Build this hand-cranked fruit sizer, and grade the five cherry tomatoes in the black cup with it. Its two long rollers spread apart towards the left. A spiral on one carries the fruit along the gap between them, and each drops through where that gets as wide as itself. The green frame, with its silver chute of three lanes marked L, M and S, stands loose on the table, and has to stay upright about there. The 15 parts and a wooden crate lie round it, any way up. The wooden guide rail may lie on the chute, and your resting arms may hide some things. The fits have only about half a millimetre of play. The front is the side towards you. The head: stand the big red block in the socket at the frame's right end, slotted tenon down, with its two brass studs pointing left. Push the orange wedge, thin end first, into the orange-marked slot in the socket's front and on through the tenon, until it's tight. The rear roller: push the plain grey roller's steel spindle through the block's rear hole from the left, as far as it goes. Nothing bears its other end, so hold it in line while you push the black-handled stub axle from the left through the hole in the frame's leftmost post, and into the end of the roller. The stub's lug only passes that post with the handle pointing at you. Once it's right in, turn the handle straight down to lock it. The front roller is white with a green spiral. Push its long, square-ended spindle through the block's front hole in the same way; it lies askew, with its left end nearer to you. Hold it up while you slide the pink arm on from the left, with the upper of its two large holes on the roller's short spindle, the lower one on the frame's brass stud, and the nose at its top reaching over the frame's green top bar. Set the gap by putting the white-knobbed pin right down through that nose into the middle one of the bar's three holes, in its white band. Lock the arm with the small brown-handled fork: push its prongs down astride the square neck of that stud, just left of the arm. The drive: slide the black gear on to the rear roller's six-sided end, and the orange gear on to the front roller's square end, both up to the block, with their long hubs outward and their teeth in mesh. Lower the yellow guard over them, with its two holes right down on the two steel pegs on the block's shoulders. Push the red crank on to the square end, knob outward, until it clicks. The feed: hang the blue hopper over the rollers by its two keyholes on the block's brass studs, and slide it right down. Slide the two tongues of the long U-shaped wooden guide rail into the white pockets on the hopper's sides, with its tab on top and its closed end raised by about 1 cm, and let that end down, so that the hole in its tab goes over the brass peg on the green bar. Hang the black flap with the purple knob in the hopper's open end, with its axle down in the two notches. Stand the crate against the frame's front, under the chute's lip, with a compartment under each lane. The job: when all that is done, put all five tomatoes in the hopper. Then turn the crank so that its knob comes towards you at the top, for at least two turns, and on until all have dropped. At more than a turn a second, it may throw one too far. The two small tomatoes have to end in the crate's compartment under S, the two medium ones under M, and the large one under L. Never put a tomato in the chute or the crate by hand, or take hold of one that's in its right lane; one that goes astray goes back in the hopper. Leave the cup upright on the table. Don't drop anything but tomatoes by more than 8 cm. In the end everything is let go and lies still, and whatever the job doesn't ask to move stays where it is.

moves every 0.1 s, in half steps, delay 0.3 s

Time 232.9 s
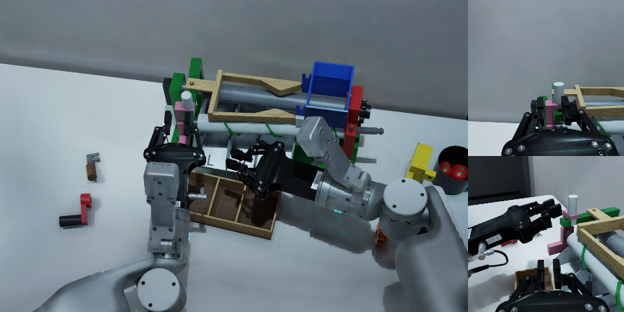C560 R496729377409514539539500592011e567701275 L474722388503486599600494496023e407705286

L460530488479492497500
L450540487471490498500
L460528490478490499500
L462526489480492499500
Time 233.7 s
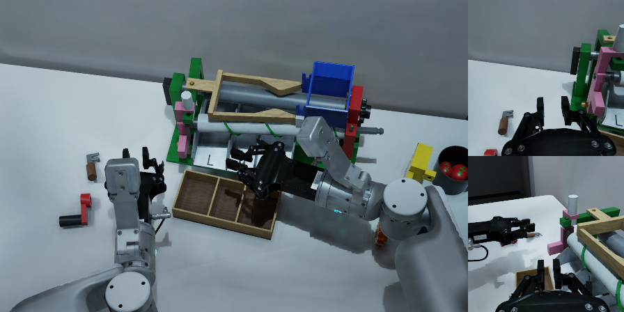C560 R496729377409514539539500592011e567701275 L458737383491521597599494511023e396704280

L460526490480492499500
L465522493482492501500
L465528495480492499500
L465522499484492498500
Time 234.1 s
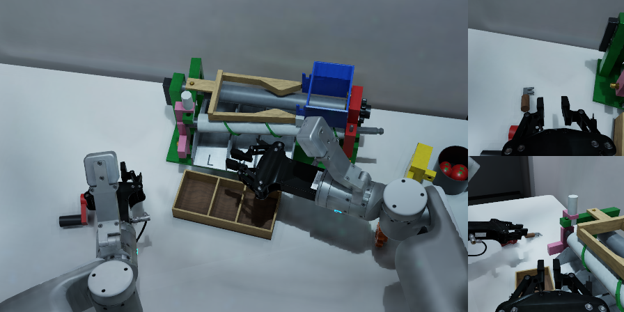C560 R496729377409514539539500592011e567701275 L449744380484537591598496518023e393704278

L476512502490494499500
L483510509494496501500
L486510512
L490508514498498500500
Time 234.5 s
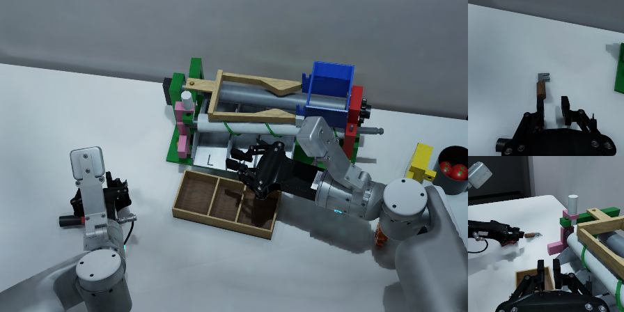C560 R496729377409514539539500592011e567701275 L443750379480549585597498523023e392703277

L492508511496498499500
L494506511
L492504511e506508497
L494506511498500500500e506510497
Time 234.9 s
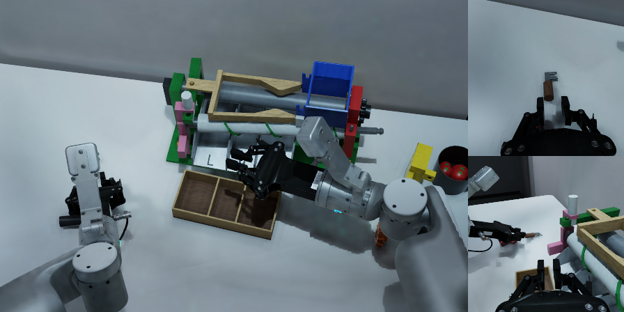C560 R496729377409514539539500592011e567701275 L440753380479551583597500525023e392703277

L493510507
L497504505
hold
hold
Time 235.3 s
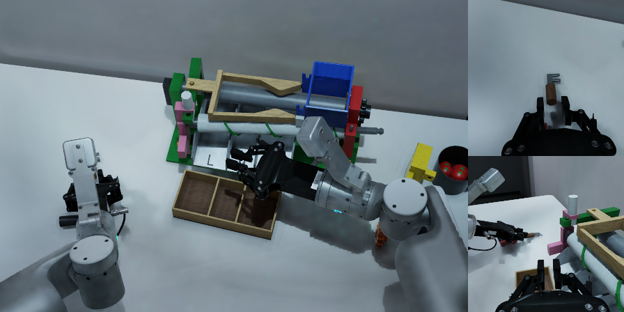C560 R496729377409514539539500592011e567701275 L438754382478553582597500525023e393704277

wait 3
L498506510
L497512519
L495512521
L496508517
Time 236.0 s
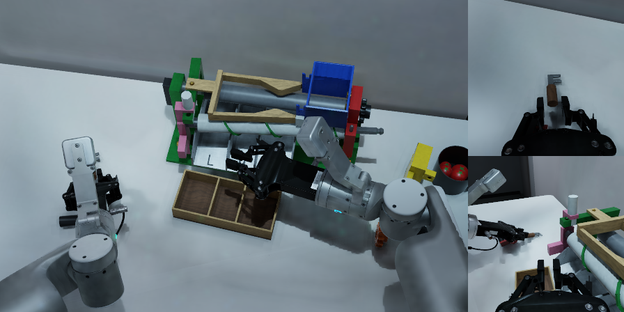C560 R496729377409514539539500592011e567701275 L438755383479553582597500525023e393704277

L496506513
L496504513
L496504515
L498506514
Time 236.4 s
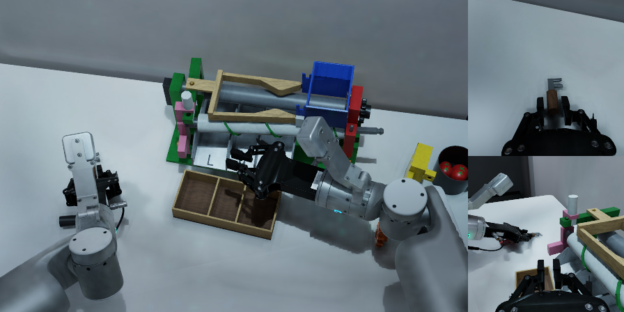C560 R496729377409514539539500592011e567701275 L437758387479553582597500526023e395705278

L498504510
L499500506500500500477
L498498502500500500477
L500498502502500500486
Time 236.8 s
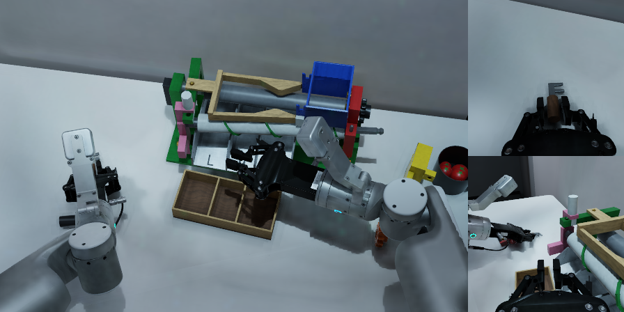C560 R496729377409514539539500592011e567701275 L437759389479553582597500526023e396705279

L500498502502500500486
L500500500500500502486
hold
hold
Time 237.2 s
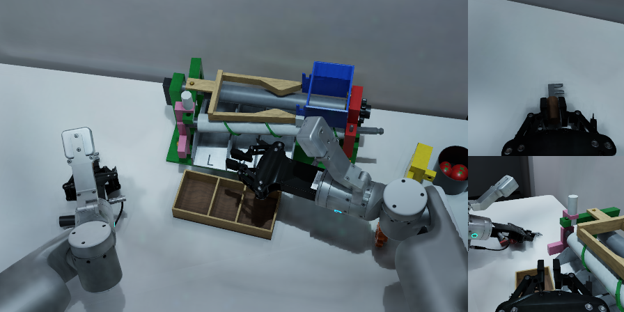C560 R496729377409514539539500592011e567701275 L436759389479553582597499526015e396705279

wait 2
R522512483496498501504 L502484500
R541524464490494503500 L506470497
R554534454486492504500 L510460497502502498490
R534522471492496501500 L506472499
